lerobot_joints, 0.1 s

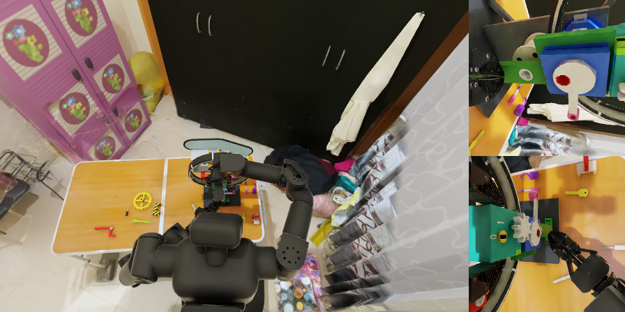R joints -87 -21 93 -95 23 -17 80, 444 24 295, 21 2 -98, -6 100 0, 75. L joints 1 31 -46 -86 19 -15 6, 408 31 106, 78 -57 -26, -59 -80 0, 0. Camera -142 -42 1521, 52 -1 -85, 2 -100 2
{"right_j1.pos": -86.5, "right_j2.pos": -21.4, "right_j3.pos": 93.2, "right_j4.pos": -95.4, "right_j5.pos": 22.9, "right_j6.pos": -16.9, "right_j7.pos": 79.8, "right_grip.pos": 72, "left_j1.pos": 0.9, "left_j2.pos": 30.5, "left_j3.pos": -46.4, "left_j4.pos": -85.5, "left_j5.pos": 19.4, "left_j6.pos": -15.0, "left_j7.pos": 5.7, "left_grip.pos": 0}

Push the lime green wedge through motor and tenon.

{"right_j1.pos": -87.1, "right_j2.pos": -21.7, "right_j3.pos": 92.6, "right_j4.pos": -96.3, "right_j5.pos": 22.1, "right_j6.pos": -16.8, "right_j7.pos": 80.6, "right_grip.pos": 79, "left_j1.pos": 1.9, "left_j2.pos": 31.8, "left_j3.pos": -46.3, "left_j4.pos": -87.0, "left_j5.pos": 19.5, "left_j6.pos": -15.0, "left_j7.pos": 6.0, "left_grip.pos": 0}
